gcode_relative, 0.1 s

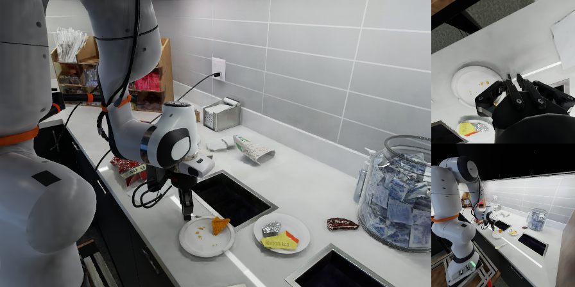R 350 182 15, 1 0 -100, 35 94 0, 24. Camera 57 -417 574, 50 75 -44, 83 -55 0

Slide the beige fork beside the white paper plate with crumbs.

G91 G1 X1.3 Y-0.5 Z0.2 A0.0 B0.0 C0.0 S24.4
